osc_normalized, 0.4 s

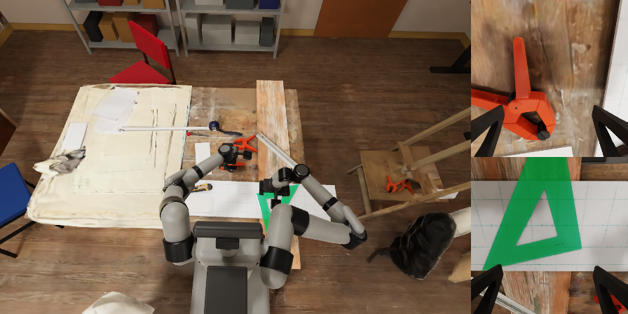R 309 -187 151, -1 0 -100, 2 100 0, 89. L 515 9 64, -2 -11 -99, -100 5 1, 90. Camera -192 -17 1304, 52 1 -86, 3 -100 1

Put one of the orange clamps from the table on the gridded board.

[0.000, 0.000, 0.000, 0.000, 0.000, 0.000, -0.98, 0.085, -0.075, -0.052, -0.042, -0.004, -0.002, -1.00]
